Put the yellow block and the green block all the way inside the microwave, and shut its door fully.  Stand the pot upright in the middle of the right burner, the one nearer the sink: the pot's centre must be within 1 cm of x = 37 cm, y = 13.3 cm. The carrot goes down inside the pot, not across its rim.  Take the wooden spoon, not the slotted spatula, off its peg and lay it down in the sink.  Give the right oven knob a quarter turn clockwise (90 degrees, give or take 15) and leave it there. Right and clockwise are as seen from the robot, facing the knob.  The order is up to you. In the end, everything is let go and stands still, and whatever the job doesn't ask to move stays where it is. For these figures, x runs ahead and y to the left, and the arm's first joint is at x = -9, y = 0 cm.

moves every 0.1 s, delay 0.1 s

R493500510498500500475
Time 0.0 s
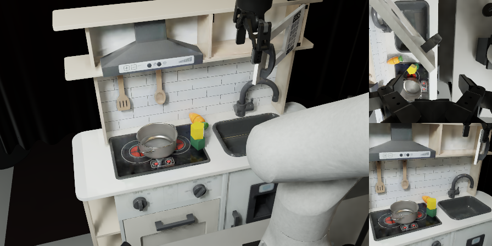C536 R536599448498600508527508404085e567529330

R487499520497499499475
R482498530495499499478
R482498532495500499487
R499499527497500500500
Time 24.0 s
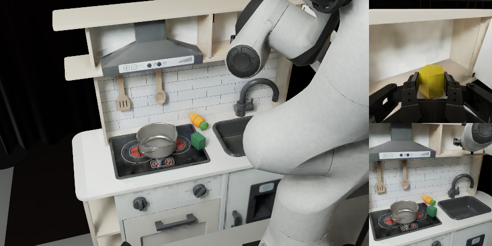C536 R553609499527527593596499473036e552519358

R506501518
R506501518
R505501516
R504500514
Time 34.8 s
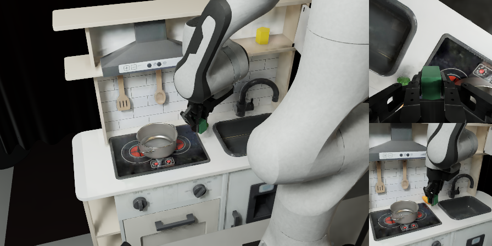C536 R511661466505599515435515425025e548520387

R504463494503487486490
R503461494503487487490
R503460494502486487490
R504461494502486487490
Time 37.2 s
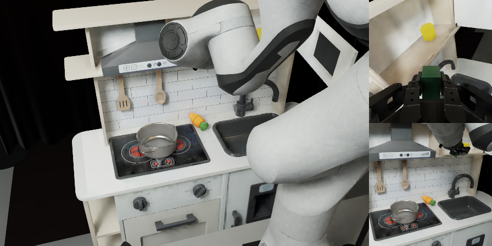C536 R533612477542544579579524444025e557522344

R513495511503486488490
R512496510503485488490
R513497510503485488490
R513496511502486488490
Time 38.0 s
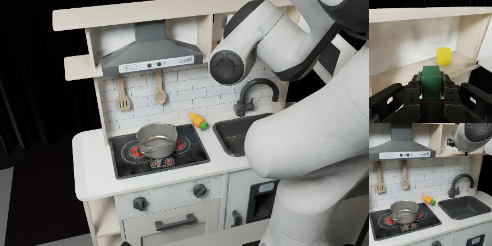C536 R542609489525529593597500474025e557521348

R501501522
R501502520500499500490
R501502519
R501502518
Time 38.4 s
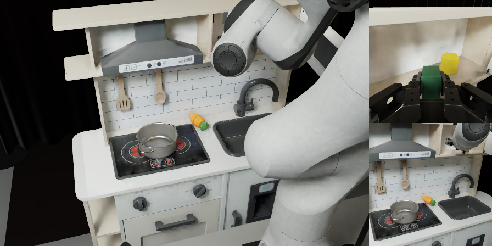C536 R543610498524529593597499475025e556518358

R500501516
R500502513
R500502507
R500502507
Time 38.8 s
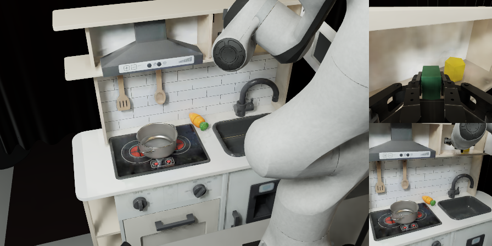C536 R543610503524529593597499475025e555518364

R500501507
R500501507
R500504506
R500505505
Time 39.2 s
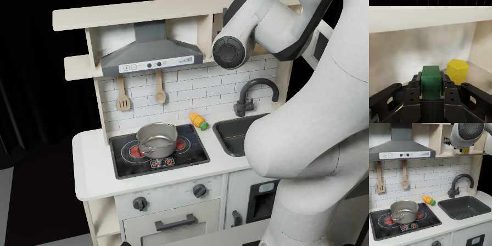C536 R543610505524529593597499475025e555518367

R500504504
R500504503
R500505501
R500505501
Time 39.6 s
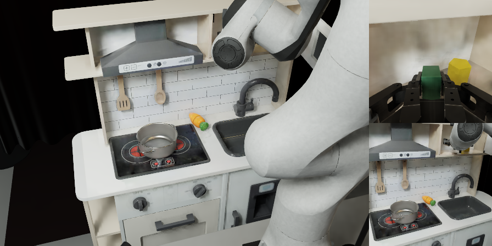C536 R543612507524529593597499475025e555518369

R500503501
hold
hold
hold
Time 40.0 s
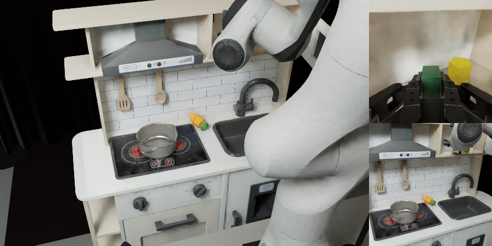C536 R543612507524529593597499475025e554518370

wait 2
R500501499500500500515
R500501499500500500515
R499498489500500500515
R499496479501500500509
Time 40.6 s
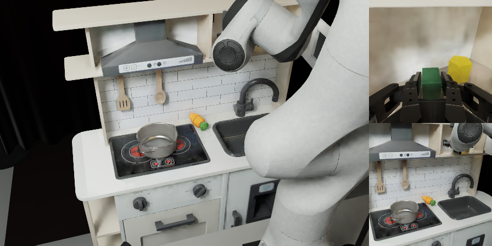C536 R543613506523529593597500476040e555518367

R498494466
R499494463
R501493464499502499500
R503492465498503500500
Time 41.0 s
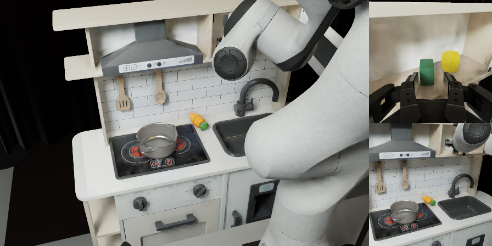C536 R542610492524528593597500475040e557520353

R512488472496509501460
R520486479494513502460
R527484489491516503463
R528484493489515505472
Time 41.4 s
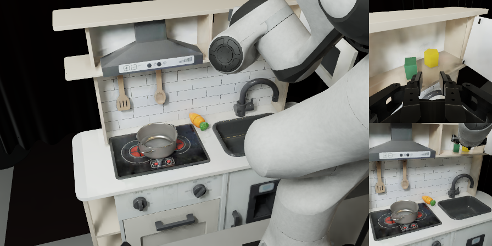C536 R550605484537536586592501460020e558524338

R529482491487513506481
R526481488486510507490
R524481482484507509500
R521483480483505510500
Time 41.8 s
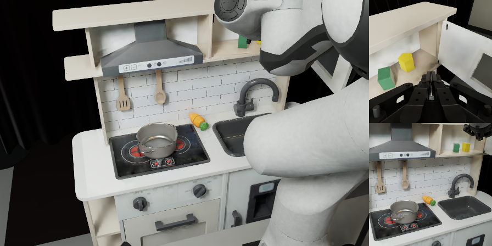C536 R562597479545555570584501445002e561528329

R519483478483502512500
R519482479483501512499
R519482479483501512499
R519482479483501511499
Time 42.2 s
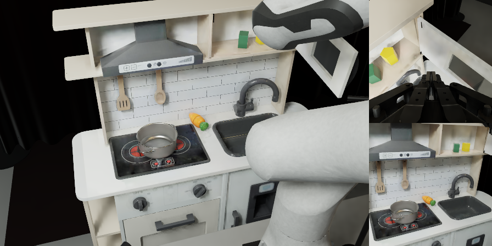C536 R569591472537575555582502443002e571534322

R517482479483501512499
R518482479484501512499
R520481480484501512499
R521482481484501512499
